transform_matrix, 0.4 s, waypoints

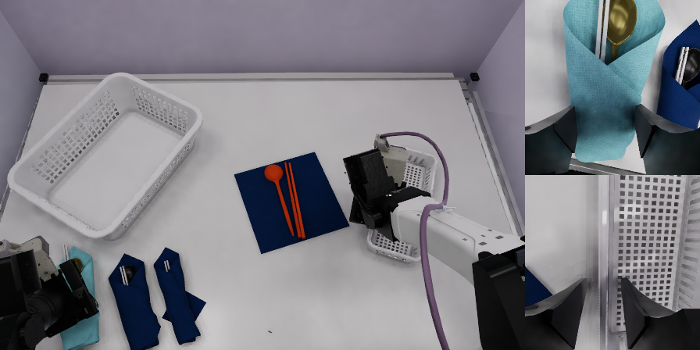R 363 -252 32, 54 -32 -78, -34 -93 14, 35. L 178 333 41, 48 11 -87, 42 -90 12, 55. Camera 6 0 813, 50 -2 -87, -2 -100 1
right matrix: 0.768 -0.335 0.545 0.363 -0.183 -0.931 -0.315 -0.252 0.613 0.142 -0.777 0.032; gripper: 0.035
left matrix: 0.767 0.424 0.481 0.178 0.428 -0.897 0.108 0.333 0.477 0.123 -0.870 0.041; gripper: 0.055

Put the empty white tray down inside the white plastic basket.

right matrix: 0.768 -0.336 0.546 0.363 -0.183 -0.931 -0.317 -0.252 0.614 0.144 -0.776 0.032; gripper: 0.036
left matrix: 0.771 0.454 0.447 0.174 0.442 -0.886 0.139 0.337 0.459 0.090 -0.884 0.032; gripper: 0.015
